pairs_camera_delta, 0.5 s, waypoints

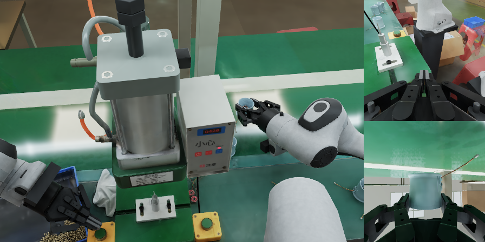R 209 -51 1051, -42 -43 80, -90 33 -30, 48. L -207 238 755, 80 55 22, -31 71 -63, 1. Camera 844, 0 -67 -75

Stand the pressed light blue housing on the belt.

R: position x=+2 y=+2 z=+50 rotation rx=+0.2 ry=+1.0 rz=+1.5 grip=-40 | L: position x=+0 y=+0 z=+0 rotation rx=+0.0 ry=+0.0 rz=+0.1 grip=-1
